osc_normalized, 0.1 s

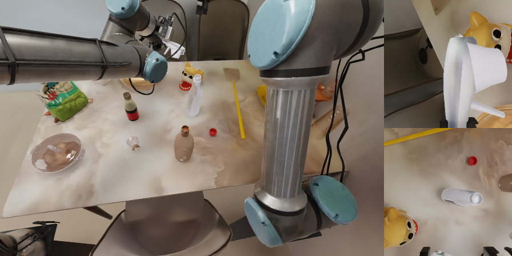R 623 -179 398, -25 15 -96, -83 48 29, 55. L 679 -45 260, 63 -36 -69, -56 41 -72, 20. Camera -50 -18 661, 56 -15 -81, -16 -98 8

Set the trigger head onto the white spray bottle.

[0.000, 0.000, 0.000, 0.000, 0.000, 0.000, -0.27, -0.049, -0.079, 0.085, -0.026, -0.103, -0.019, 1.00]
